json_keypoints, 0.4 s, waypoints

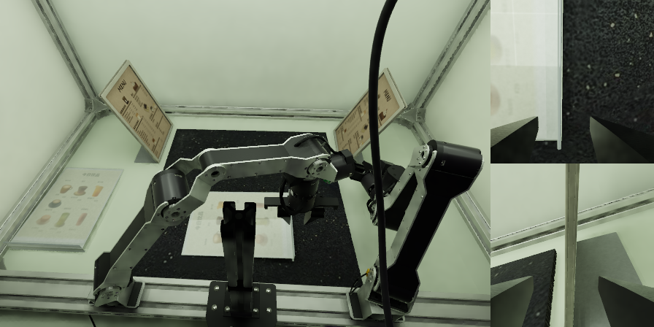R 410 -351 76, 97 8 -21, 1 -95 -33, 44. L 170 -128 107, 0 -6 -100, 0 -100 6, 36. Camera -158 -11 684, 67 3 -74, 5 -100 0
{"right": {"points": [292.9, -361.0, 102.0, 409.4, -320.8, 86.7, 409.9, -381.3, 65.8]}, "left": {"points": [169.7, -120.8, 227.0, 169.6, -155.5, 108.9, 169.8, -100.0, 105.6]}}

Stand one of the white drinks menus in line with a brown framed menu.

{"right": {"points": [292.7, -361.1, 102.0, 409.2, -320.5, 86.8, 409.8, -381.6, 65.7]}, "left": {"points": [171.0, -119.6, 185.3, 170.8, -152.0, 67.2, 170.9, -102.8, 63.9]}}
